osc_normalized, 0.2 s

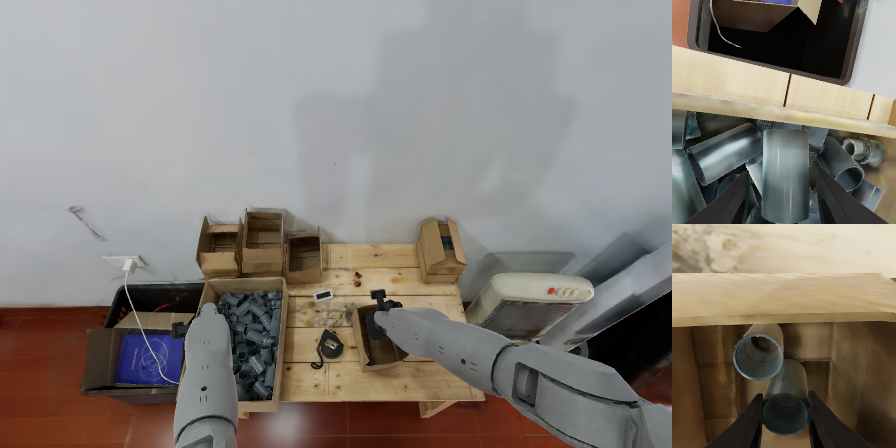R 517 -85 61, 19 2 -98, 15 -99 1, 27. L 518 427 82, 28 29 -92, 92 20 34, 41. Base. Camera 159 60 1084, 60 -1 -80, 0 -100 1

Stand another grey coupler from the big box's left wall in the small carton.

[0.001, -0.002, -0.015, 0.000, 0.000, 0.000, 0.59, 0.032, -0.006, 0.006, -0.006, -0.014, 0.003, 0.25, 0.000, 0.000, 0.000]
